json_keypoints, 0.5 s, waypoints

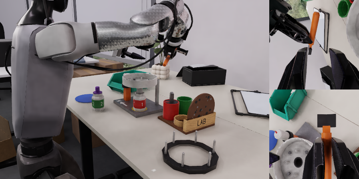R 402 -26 207, 35 64 -69, 66 -69 -30, 12. L 328 20 217, 74 -58 -34, -19 30 -93, 28. Camera -116 -660 327, 49 82 -29, 86 -51 0
{"right": {"points": [360.4, -102.6, 289.3, 391.5, -15.1, 211.6, 412.6, -37.1, 201.9]}, "left": {"points": [239.0, 89.8, 257.5, 323.4, 27.4, 194.5, 332.4, 12.7, 239.5]}}

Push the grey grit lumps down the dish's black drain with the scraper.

{"right": {"points": [360.4, -101.2, 294.9, 396.4, -17.8, 215.8, 409.7, -31.5, 209.9]}, "left": {"points": [245.8, 63.1, 241.6, 335.9, 1.8, 185.6, 338.4, -16.4, 231.0]}}
